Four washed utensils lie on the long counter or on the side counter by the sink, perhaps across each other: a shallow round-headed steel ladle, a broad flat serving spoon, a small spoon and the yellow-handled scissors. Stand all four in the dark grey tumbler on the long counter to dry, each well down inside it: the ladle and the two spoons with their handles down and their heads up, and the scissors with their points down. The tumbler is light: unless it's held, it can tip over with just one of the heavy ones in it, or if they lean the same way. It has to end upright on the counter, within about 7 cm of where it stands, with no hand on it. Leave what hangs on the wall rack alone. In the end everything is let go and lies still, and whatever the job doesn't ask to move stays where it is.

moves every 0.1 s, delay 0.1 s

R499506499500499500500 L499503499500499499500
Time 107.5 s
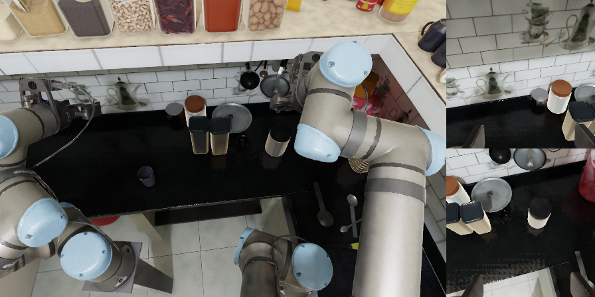C556 R556629374505587549600499492088 L404632381505556583600500494087

R499512498499497500500 L498506499499499497500
R499517497499496500500 L498509498499498496500
R499516498499496500500 L498508499499498496500
R499512498 L499506499
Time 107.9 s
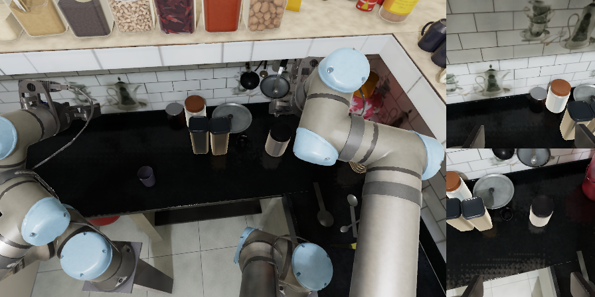C556 R556633373503588548600499495088 L404634381506556582600497496087

R499511499499497500500 L498506499499499498500
R499513498498497500500 L499508499498499497500
R499516498498496501500 L498509499498498496500
R499517498498496501500 L498509499498498496500
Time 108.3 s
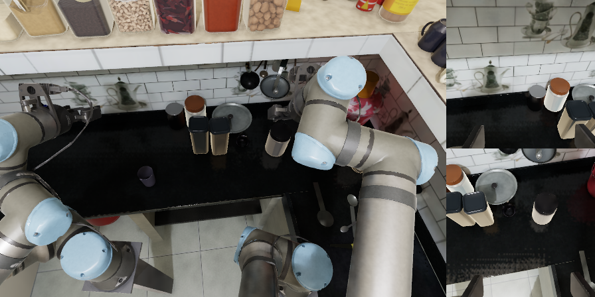C556 R555638373501589547600499499088 L403636380506557582600493497087

R499517499499496501500 L498509499499498497500
R498517499499496500500 L498509499499498497500
R498517498499496500500 L498509499499498497500
R499515498498496500500 L498507499499498497500
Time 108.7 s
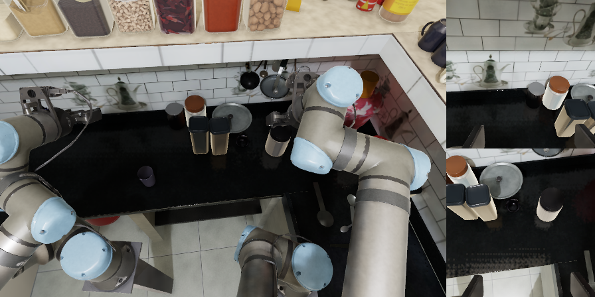C556 R555644372498589545600500504088 L402639380506558581599489500087

R499515499498496500494 L498508499498498497500
R499515500498495500494 L498508499498498496500
R498517500498495501494 L498509499498498496500
R499517500498495501500 L498509499499498496500
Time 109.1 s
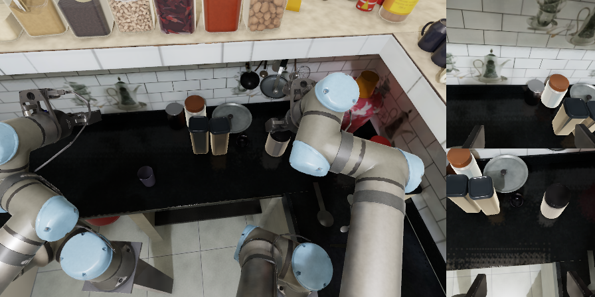C556 R554649372495590543600500510082 L402642379507560580599485503087

R499517499498495501500 L498509499499498497500
R499517499498495500500 L497509499498498496500
R498517500497495500500 L498509499498498497500
R498514500498496500500 L498508499498499497500
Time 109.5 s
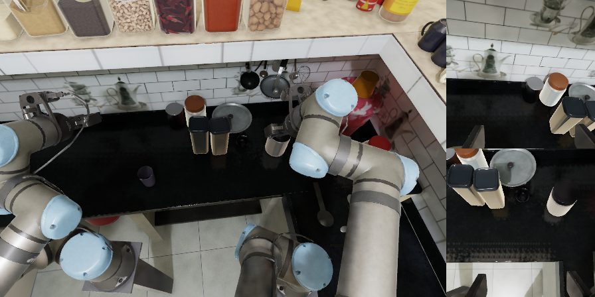C556 R554655371492591540599502516081 L401645379508561579598481505087

R499514500497495500500 L499508499499499497500
R499515500498494501500 L498509499498498496500
R499517501497493501500 L498511499498497496500
R498517501497494501500 L497511499498497496500
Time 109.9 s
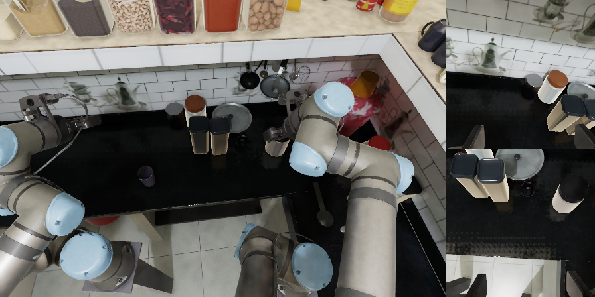C556 R553660371489592536597503523081 L400648378509562578597477508087

R498517501496494500500 L497510499498498496500
R498517501496494500500 L497510499498498495500
R499513501498495500500 L498508500498499497500
R500512501498495501500 L498509500498498497500
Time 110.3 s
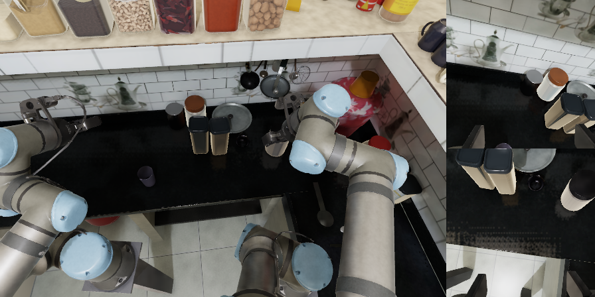C556 R552666372486594532595504530081 L399651378510564576595472511087

R499513502497494501500 L498510500498498496500
R499516503495493501500 L497512499497497495500
R499517503495493501500 L497513499497497495500
R499516503496492501500 L497512499497497495500
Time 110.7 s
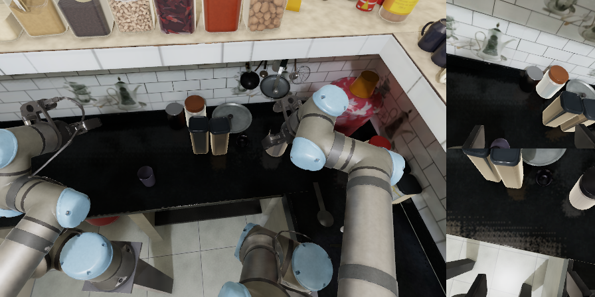C556 R552671373482595526593507537081 L398655378511566575594468514087

R499511502497494501500 L498509499498498496500
R499511502497494501495 L498509499498498496500
R500512503496494501495 L498511499498498496500
R500515504495492501495 L496514499497497495500
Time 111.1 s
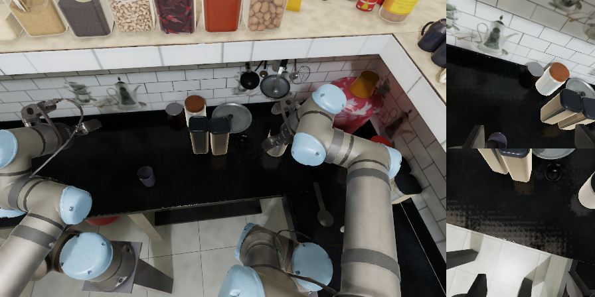C556 R552676373479596521589510543079 L398658377513567573591464518087

R500515504495492501500 L496513499497497494500
R499513503496493500500 L497511500497497495500
R500513504496493500500 L497512500497497495500
R500513505496493501500 L497513500497497495500
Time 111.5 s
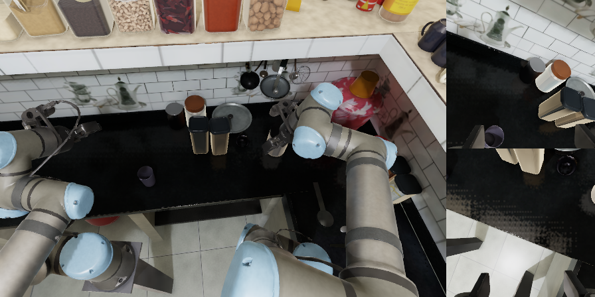C556 R552681374476596514585514550077 L396662377514569571588459522087

R501515506495492501500 L496514499497497494500
R500515505495492501500 L497514499497497494500
R500513505496493501500 L497511499497498495500
R501513505496493501500 L497511500497498495500
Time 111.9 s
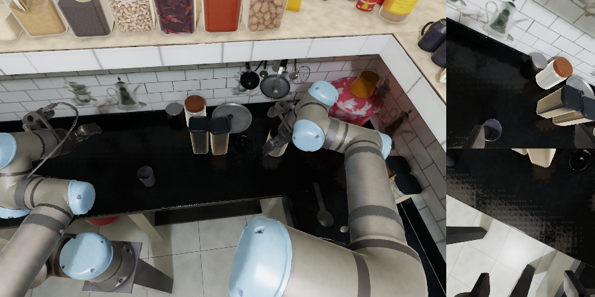C556 R552687376474596505580518558077 L395667377517571568584454527087

R501513505495493501500 L497511500497498495500
R501515505495492501500 L497512500497497495500
R501515505495492501500 L497513499497497495500
R501514505496493501500 L497512499497497495500
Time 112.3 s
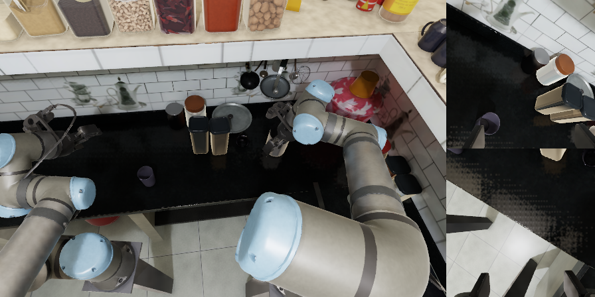C556 R552692378472596497574523564077 L394671377519573566581450532087

R501513505495493501494 L497511500497497495500
R501514505495493501494 L497511500497497495500
R501515505495492501495 L497512500497497495500
R501516505496493501500 L497512499497498495500
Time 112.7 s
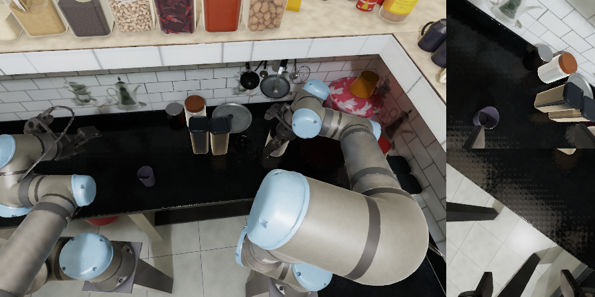C556 R552696380471595490568528568071 L393675377521574564577447536087

R501515505496493501500 L497512499497498495500
R501510504497495500500 L497508499498498497500
R501510504497495500500 L497508500498498497500
R502512503496495501500 L498508500498498496500
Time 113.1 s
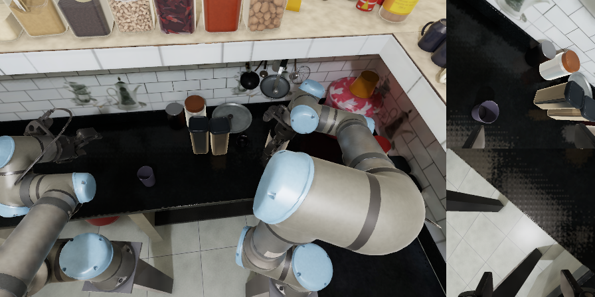C556 R553702381472594482562532572071 L392679377523575562572444540087

R502516504495493502500 L497511500498498495500
R502515504495493501500 L497511499498497495500
R502515504496493501500 L497511499498497495500
R502513503497495501500 L498509499498498496500
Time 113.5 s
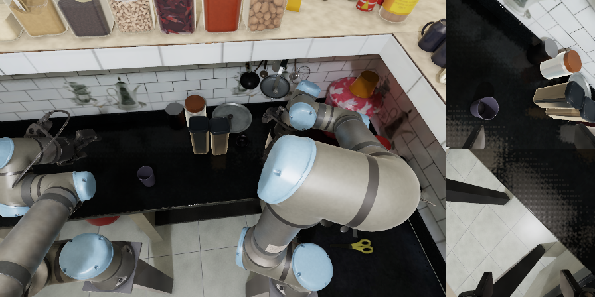C556 R553707382471593475555537575071 L391682376526575561568441544087

R502513503497495501500 L498508500498498496500
R502514503496495501500 L498509500498498496500
R502515504496493501500 L497510500497498495500
R502516503496493501500 L497510499497498495500
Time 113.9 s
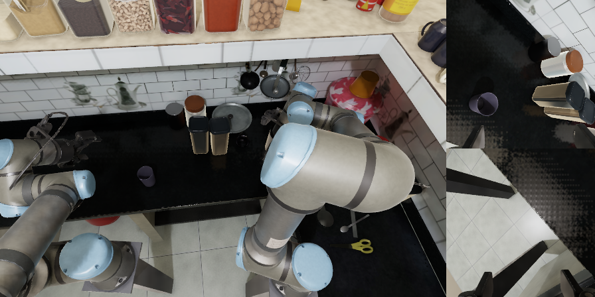C556 R554712383472591469550541576071 L391685376528576559564439547087

R502516503496493501500 L497510499498498496500
R502515503496494501500 L498509500498497496500
R503515502496494502494 L498509500498498496500
R503515502496495502494 L497509500498498495500
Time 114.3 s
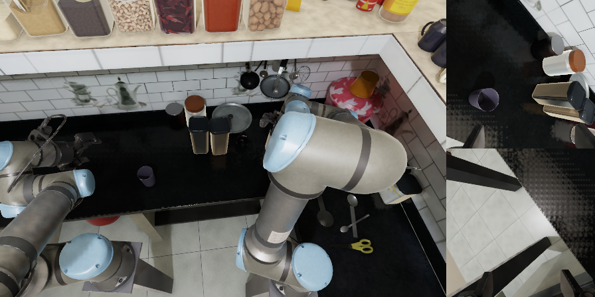C556 R555718384473589462543546578071 L390689376530576558559438551087

R503516501496494502494 L497508500498498496500
R503516502496494501500 L497509500498498496500
R503516501496494501500 L498509499498498496500
R504516502496494501500 L497510499498498495500
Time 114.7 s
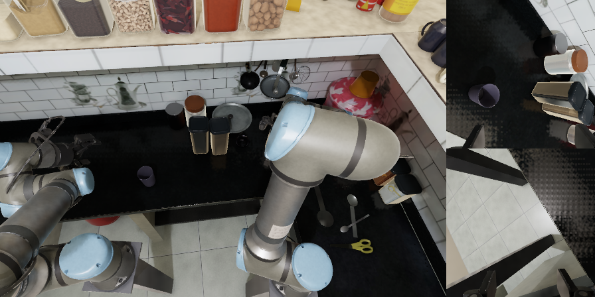C556 R556724385474586456536551578065 L389692376533576556555436554087

R503511501497496501500 L498506499498498497500
R503511501498496502500 L498507500498498497500
R503512500497496502500 L499506501499498497500
R504516500497494502500 L498508500499498496500
